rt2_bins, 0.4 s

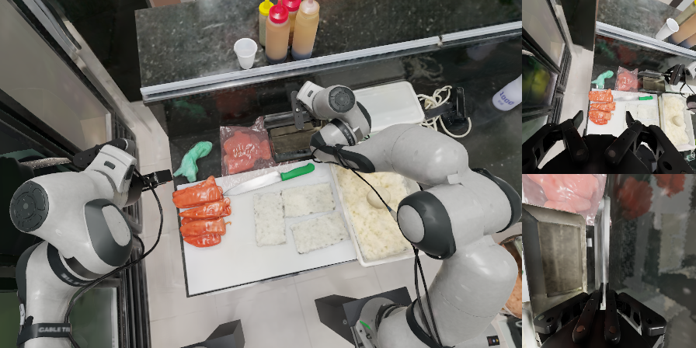R 752 -266 129, 45 -1 -89, 89 -4 45, 9. L 504 256 402, 34 -24 -91, 0 -97 25, 89. Camera 216 50 1144, 31 -8 -95, -24 -97 0

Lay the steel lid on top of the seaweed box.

0 128 128 128 127 127 128 255 128 128 128 128 128 128 1
